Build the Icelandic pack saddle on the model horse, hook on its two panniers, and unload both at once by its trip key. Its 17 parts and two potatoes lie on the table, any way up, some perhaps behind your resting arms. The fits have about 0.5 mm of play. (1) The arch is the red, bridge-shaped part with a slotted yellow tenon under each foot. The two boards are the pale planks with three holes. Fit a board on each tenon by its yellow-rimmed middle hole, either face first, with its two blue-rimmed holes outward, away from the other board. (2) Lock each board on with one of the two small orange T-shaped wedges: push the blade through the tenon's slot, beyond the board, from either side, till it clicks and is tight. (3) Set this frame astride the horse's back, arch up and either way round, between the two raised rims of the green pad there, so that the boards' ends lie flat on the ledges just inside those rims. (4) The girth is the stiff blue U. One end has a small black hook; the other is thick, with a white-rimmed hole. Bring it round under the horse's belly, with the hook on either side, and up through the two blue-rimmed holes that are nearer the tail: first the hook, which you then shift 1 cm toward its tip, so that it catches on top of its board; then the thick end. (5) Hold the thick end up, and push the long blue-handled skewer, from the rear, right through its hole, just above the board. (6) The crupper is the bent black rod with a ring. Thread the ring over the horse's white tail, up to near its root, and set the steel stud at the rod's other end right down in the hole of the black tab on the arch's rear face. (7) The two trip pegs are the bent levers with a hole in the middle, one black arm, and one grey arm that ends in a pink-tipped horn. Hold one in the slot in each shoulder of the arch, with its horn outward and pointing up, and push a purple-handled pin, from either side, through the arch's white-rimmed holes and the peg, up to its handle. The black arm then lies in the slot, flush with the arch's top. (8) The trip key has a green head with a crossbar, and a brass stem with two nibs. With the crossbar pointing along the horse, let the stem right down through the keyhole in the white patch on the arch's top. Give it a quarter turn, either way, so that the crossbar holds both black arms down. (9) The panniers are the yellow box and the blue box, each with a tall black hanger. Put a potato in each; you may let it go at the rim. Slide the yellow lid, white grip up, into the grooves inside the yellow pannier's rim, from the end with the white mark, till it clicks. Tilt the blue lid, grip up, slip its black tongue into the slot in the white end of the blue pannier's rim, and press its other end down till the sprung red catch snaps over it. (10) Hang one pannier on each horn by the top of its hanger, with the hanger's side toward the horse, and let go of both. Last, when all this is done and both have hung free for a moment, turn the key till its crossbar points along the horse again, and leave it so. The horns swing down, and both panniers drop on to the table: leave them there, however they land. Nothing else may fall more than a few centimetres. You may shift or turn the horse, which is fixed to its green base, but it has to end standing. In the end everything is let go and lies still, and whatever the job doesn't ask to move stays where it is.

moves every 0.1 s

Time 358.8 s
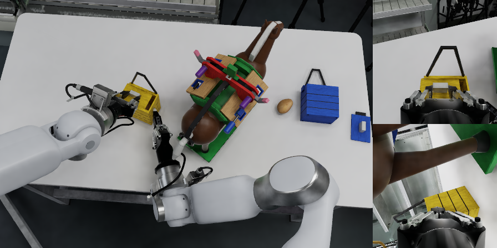C569 R474750357475509596477596485000e561686287 L462746365531570564590499457030e377650267

L506501497
L507501497
L507501496
L507501496
L507501497
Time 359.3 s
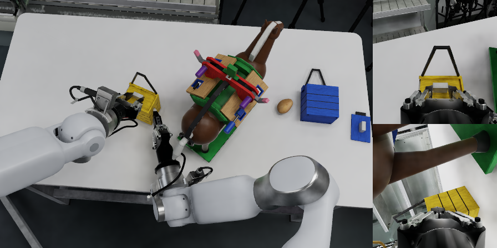C569 R474750357475509596477596485000e561686287 L464746364531570565590499457030e378650268

L506501497
L504501498
L504501498
L504501498
L504501498
L504501498
L504501498
L504501498
L504501498
L504501498
L504501498
L504501498
L504501498
L504501498
R509495495 L504501498
R518491490 L504501498
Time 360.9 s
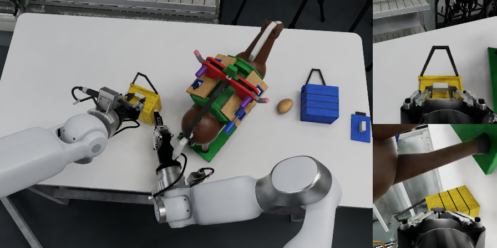C569 R475749355475509596476596485000e563685286 L465746363531570565590499457030e378650268

R518502483494499501500 L501501499
R511515478488498502500
R506523474484497502500
R506525474482497502500
R505516483488499502500
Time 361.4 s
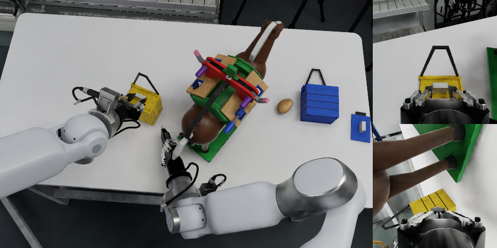C569 R480758344470530591474589462000e572679284 L466746363532570564590499457030e378650269

R509509481490500502521e507483499
R513512473485500503521e512477496
R512508478488499502517
R516502480491501502500 L498499501
R523499476490503503500 L497497501
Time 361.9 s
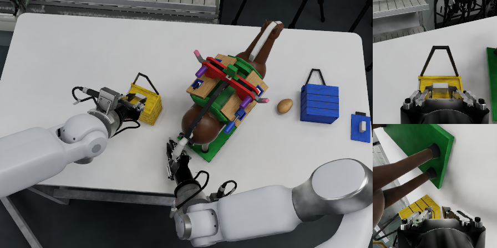C569 R486761334469546583469578446020e579672281 L466746363532570564590499456030e378650268

R526497472488503504500 L495496502
R516497482493501502500e514483492 L495496502
R518495485494503503500e514483490 L496496503501501501490
R525493483492505504500 L497497503501503501490
R531491480491506504500 L497496503501504501490
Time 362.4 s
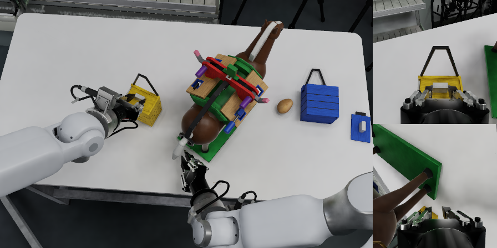C569 R497759324471556578460567437020e591664273 L465746362534570562588499453030e377649267

R520493486494503503500 L497496503501503500490
R522493490495504504500 L497496504501503500490
R530490492494507505500 L498496504501504500490
R534489491493508506500 L498496504501505500490
R533488494494508506500 L497496504501505500490
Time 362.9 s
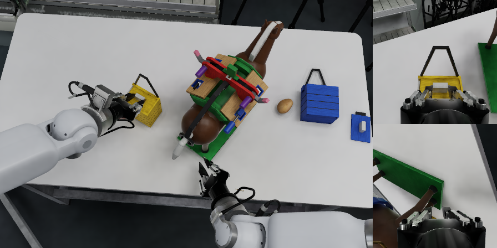C569 R511754318473561574448556435020e605659258 L465746362540570559584499445030e376649266

R535488498494509506500 L497496504501505501490
R533488500495509506500 L497496504501505501490
R533489505496510507500 L497496504502505500490
R534490508496510507500 L497496504502505500490
R536490510497511507500 L497496504501505500490
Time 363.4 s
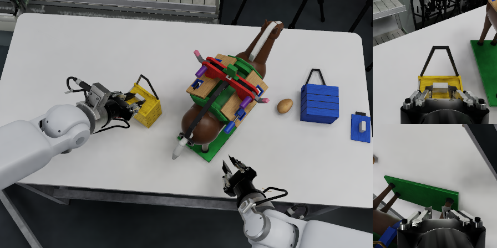C569 R527749319477564573432543441020e618658237 L465746362546570555577499436030e375649265

R524494508498507504500 L497496504
R523495510498507504500 L497496504501502500490
R529494515498509505500 L497496504501504501490
R536492519498512506500 L497496504501505501490
R524494513499508504500 L498496505501503500490
